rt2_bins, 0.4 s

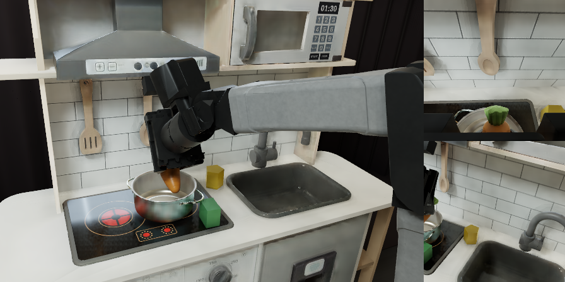R 461 142 81, 84 -3 -55, -2 -100 2, 33. Camera -114 342 402, 82 -41 -39, -43 -90 6

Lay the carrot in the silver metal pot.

0 121 133 100 127 166 131 255
